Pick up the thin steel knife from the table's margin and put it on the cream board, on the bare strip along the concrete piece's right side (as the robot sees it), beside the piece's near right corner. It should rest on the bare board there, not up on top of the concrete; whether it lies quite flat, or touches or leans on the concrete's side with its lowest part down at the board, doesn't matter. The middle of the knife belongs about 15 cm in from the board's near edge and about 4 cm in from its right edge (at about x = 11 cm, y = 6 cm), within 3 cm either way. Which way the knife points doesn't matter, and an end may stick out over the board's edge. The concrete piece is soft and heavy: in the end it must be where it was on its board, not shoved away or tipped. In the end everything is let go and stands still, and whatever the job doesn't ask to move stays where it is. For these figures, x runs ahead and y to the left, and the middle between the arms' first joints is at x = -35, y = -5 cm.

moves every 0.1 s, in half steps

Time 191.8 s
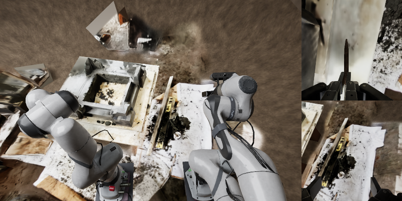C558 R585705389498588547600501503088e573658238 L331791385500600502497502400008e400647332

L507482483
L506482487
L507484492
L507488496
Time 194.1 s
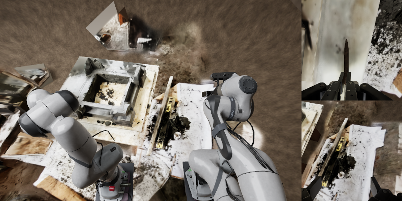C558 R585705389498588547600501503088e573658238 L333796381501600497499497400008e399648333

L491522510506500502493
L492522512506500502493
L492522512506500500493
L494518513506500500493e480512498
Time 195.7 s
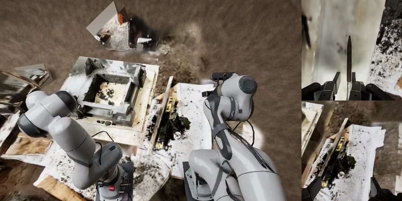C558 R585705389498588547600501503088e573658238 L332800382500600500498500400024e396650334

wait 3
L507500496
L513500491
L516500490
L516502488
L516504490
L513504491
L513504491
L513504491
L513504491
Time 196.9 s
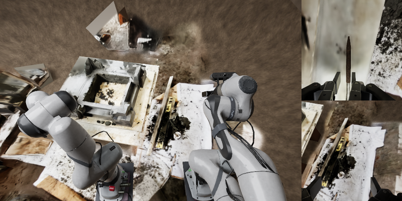C558 R585705389498588547600501503088e573658238 L332800382500600500498500400024e396650334

L513504491
L513504491500498500476
L513504491499498498476
L513506491499498498479
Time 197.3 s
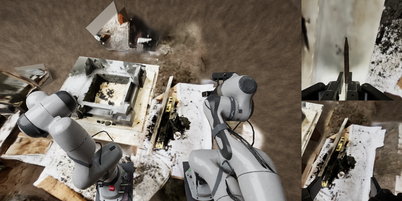C558 R585705389498588547600501503088e573658238 L333800382499600501498501400010e397650334

L511506493499500498488
L508506494499500498492
L508506494499500498492
L508506494499500498492
L506506495
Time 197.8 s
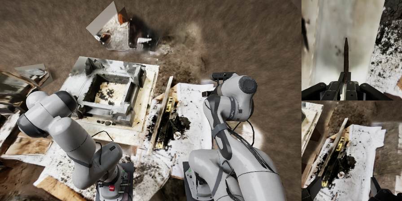C558 R585705389498588547600501503088e573658238 L333800382499600501499501400008e397650333

L506506495
L506506495
L506506495
L506492495
L506478495
L505444497
L502410499
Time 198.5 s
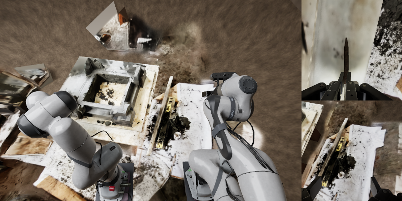C558 R585705389498588547600501503088e573658238 L335800381501600500499500400008e398649333

L497410503
L493422504
L492444500
L490464497
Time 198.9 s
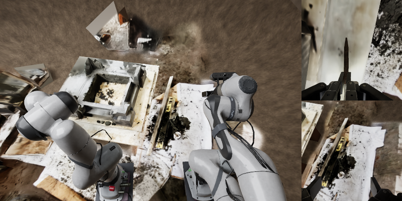C558 R585705389498588547600501503088e573658238 L335792381501600501499501400008e401645329

L490472499
L489476501
L491480503
L494488505
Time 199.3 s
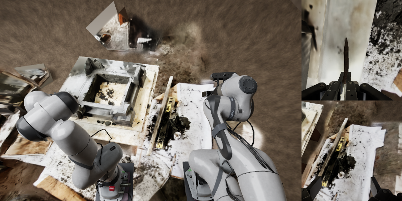C558 R585705389498588547600501503088e573658238 L334789381501600501498501400008e402644328

L494494505
L497500503
L497504503
L495504503
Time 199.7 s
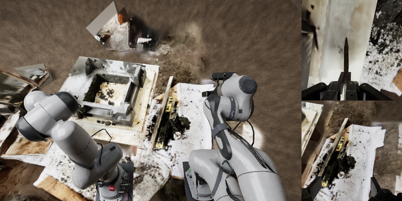C558 R585705389498588547600501503088e573658238 L334789381500600500498500400008e402644328

L495504503
L495504503
L498504501
L498506501
L498506501
L498506501
L498504501
hold
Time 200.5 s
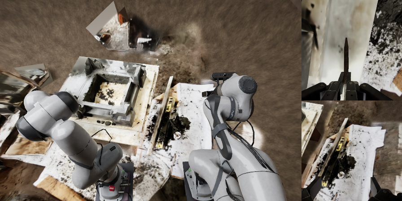C558 R585705389498588547600501503088e573658238 L334789381500600500499500400008e402644328

hold
hold
hold
L519464499501492502492
L538428499503486503492
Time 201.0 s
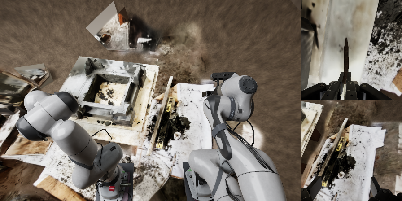C558 R585705389498588547600501503088e573658238 L334788382500600500501500400008e403643327

L573396501505478504492
L607376499505474504492
L637374495507472504492
L613410486505480504492
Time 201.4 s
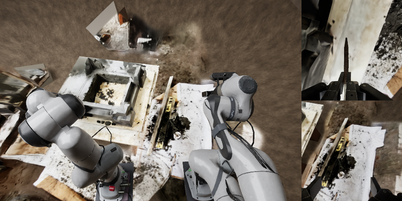C558 R585705389498588547600501503088e573658238 L345773385497600501513502401008e413637319

L618418483507478504492
L610436483508478502492
L610440487506478502492
L611442494505480504492
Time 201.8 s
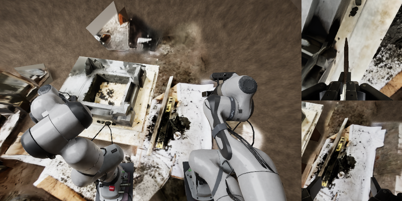C558 R585705389498588547600501503088e573658238 L359764386496600503525504403008e423632308

L588454493505484504492
L588456493505484504492
L590458494505482504492
L597456496505480504492
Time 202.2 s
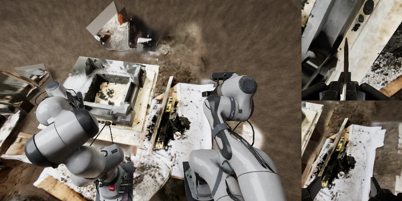C558 R585705389498588547600501503088e573658238 L370758387494600505534506406008e430631301

L581462493505486504492
L583462494505484504492
L586464492505482504492
L595462497507480506492
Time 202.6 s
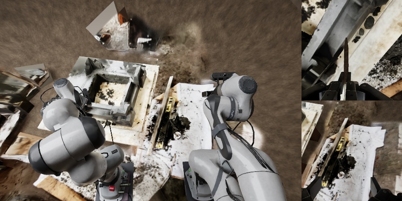C558 R585705389498588547600501503088e573658238 L381753389492600506542508410008e436630294

L583468496505484504492
L585470496505484504492
L587470497505482504492
L596468500507478504492
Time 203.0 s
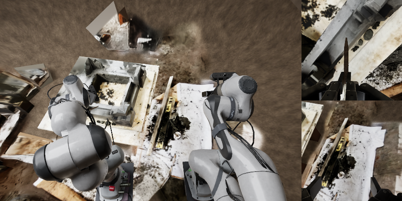C558 R585705389498588547600501503088e573658238 L392749391489599506550511414008e442631289

L584474498506482502492
L586476499508482502492
L590476500508480500492
L598476502508478500492
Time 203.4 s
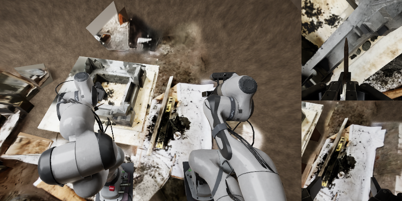C558 R585705389498588547600501503088e573658238 L404745393486599507558514419008e446632284

L582480499506482500492
L583482502506482500492
L586482505506480500492
L596482508506478502492
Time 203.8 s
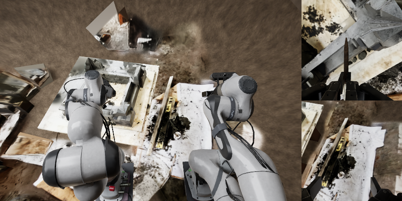C558 R585705389498588547600501503088e573658238 L415743395484598508565517426008e449633281

L581482508504482501492
L584482511504482499492e513506485
L588482514506480500492e511504491
L597484519506478500492
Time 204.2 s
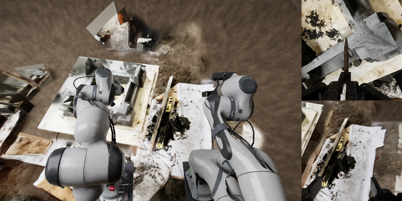C558 R585705389498588547600501503088e573658238 L427741397481598509572520433008e451634280

L581488514504484499492
L585492517502484499492
L588498520502482499492
L599500526502478499492
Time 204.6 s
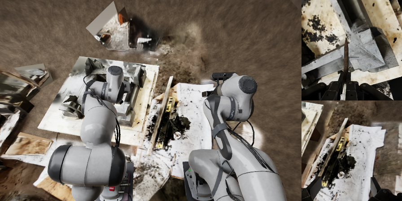C558 R585705389498588547600501503088e573658238 L439739400478597510577524441008e453634281

L584502521501484496492
L582508525501484496492
L584512527502482499492
L591516531502478499492
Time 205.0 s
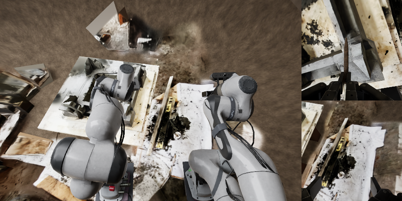C558 R585705389498588547600501503088e573658238 L451739403477597510582525449008e453633285

L574512526500484500492
L570520531500484500492
L569526535500482500492
L578534540502480501492
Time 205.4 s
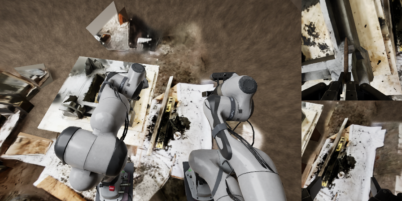C558 R585705389498588547600501503088e573658238 L462742407474596510586527457008e453633292

L567530533500484500492
L567540535501484498492
L564550536501484498492
L568562539501482498492
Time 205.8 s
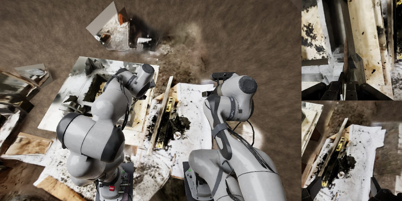C558 R585705389498588547600501503088e573658238 L470747411470595510588532465008e450632304

L562554531497486495492
L558564530498484491492
L551574532498484491492
L551586532498482493492
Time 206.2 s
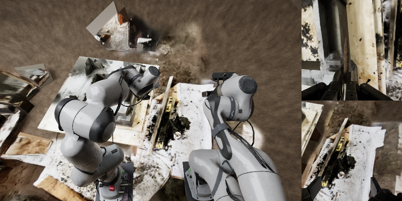C558 R585705389498588547600501503088e573658238 L475756415468594510590534474008e441634320

L550574521496486493492
L545580516496488493492
L535586517498490493492
L526592516499490496492
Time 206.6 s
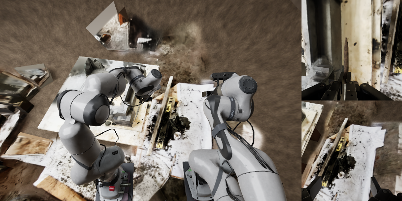C558 R585705389498588547600501503088e573658238 L478768418468594507592533480008e434640335

L526574512499492496492
L524578511497496495492
L519580512
L515580513
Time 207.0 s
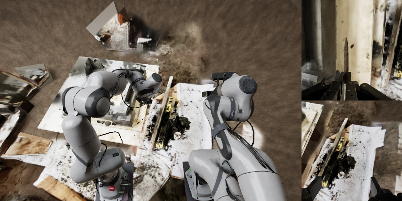C558 R585705389498588547600501503088e573658238 L477780419466594505592534483008e432646345

L518566510500502494492
L520558508500502492492
L520548508500502492492
L520542508502502492492
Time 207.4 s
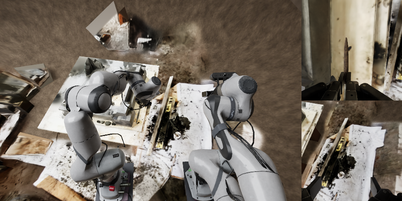C558 R585705389498588547600501503088e573658238 L476789420466594504592534483008e431651351

L520538508503502490492
L524528505503504490492
L522524504500504492492
L522520504502504492492
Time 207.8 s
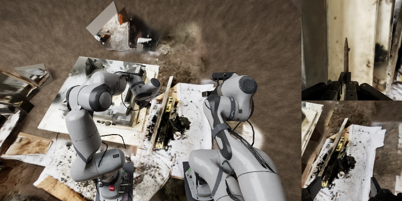C558 R585705389498588547600501503088e573658238 L475793420466594504593534484008e431653353

L522520504502504492492
L522522503502502492492
L522520503500502492492
L522520503500502492492
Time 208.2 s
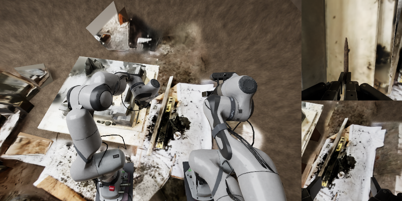C558 R585705389498588547600501503088e573658238 L474795421466594504592534484008e431655354

L524514503501504490492
L524510503503504490492
L525506501502504492492
L525504501502504492492
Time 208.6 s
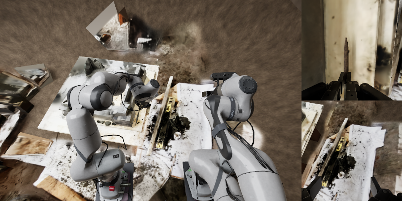C558 R585705389498588547600501503088e573658238 L474796421466594504593534484008e431655355

L525504499502504492492
L525504499502504492492
L520504498502502494492
L512502495
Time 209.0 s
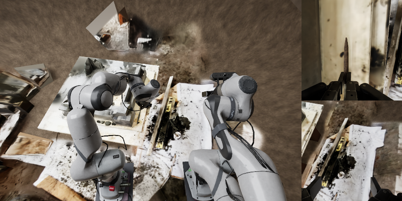C558 R585705389498588547600501503088e573658238 L477797422469595506593532483008e432655355

L504502495
L500502494
L497500495
L497500495
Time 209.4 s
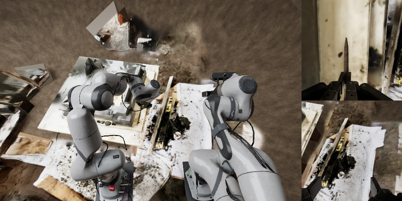C558 R585705389498588547600501503088e573658238 L477797421469595506593531483008e432655355

L499498496
L499498496
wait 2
L498496499
L498496499
L498496499
L498496499498500499514
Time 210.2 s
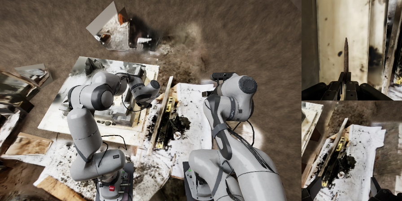C558 R585705389498588547600501503088e573658238 L477797421469595506593531483008e432655355

L498496499500500500512
L498496499500500500512
L498496499500500500510
hold
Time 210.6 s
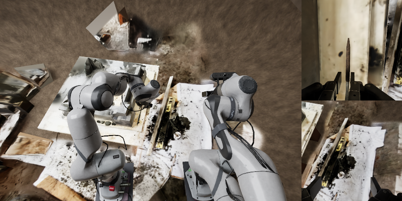C558 R585705389498588547600501503088e573658238 L477797421469595506594531483021e432655355

hold
hold
hold
hold
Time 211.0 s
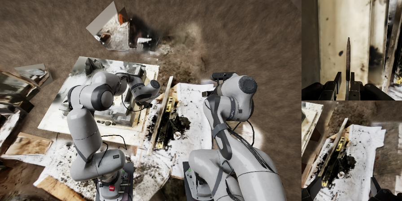C558 R585705389498588547600501503088e573658238 L477797421469595506593531483021e432655355

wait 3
L504488499
L509474498
L520438498
L531406495
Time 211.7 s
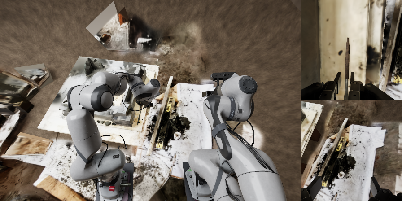C558 R585705389498588547600501503088e573658238 L479793421471596505594529484021e433653352

L536374492499502502533
L533356489500502506533
L529354488500502508540
L524362489500502508540
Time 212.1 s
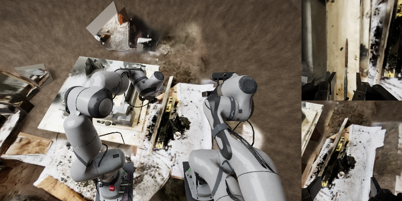C558 R585705389498588547600501503088e573658238 L486774420472596506594528484045e435645343

L513404491498502508540
L503444497498502506539
L496476499497500503530
L494494500495500503521
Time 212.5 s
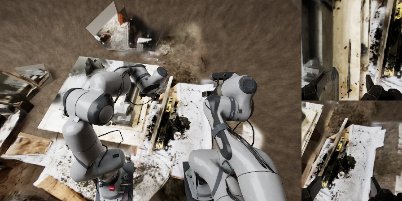C558 R585705389498588547600501503088e573658238 L488765419471595508594530483081e438641336

L494500498493500502512
L496498499495500503500
hold
L506498502
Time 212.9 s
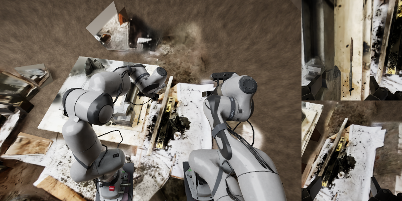C558 R585705389498588547600501503088e573658238 L487765419469595507593531483088e437641336

L507498504
L507500506
L505500506
L501502504
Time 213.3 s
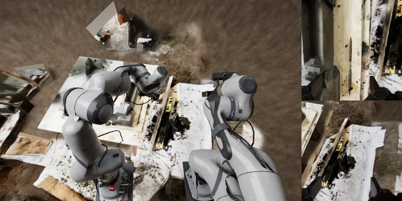C558 R585705389498588547600501503088e573658238 L488764419470595506594531483088e437641337

hold
hold
hold
hold
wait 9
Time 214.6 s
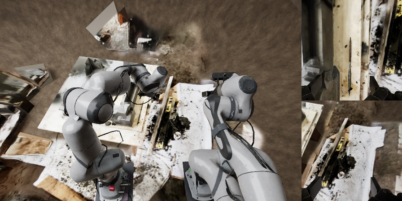C558 R585705389498588547600501503088e573658238 L488765419470595506594531483088e437642338

hold
hold
hold
hold
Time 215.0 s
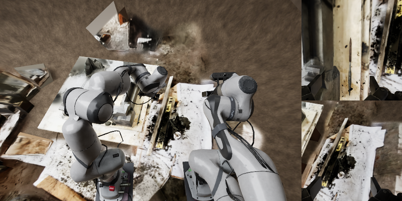C558 R585705389498588547600501503088e573658238 L487765419470595506594531483088e437642338

done
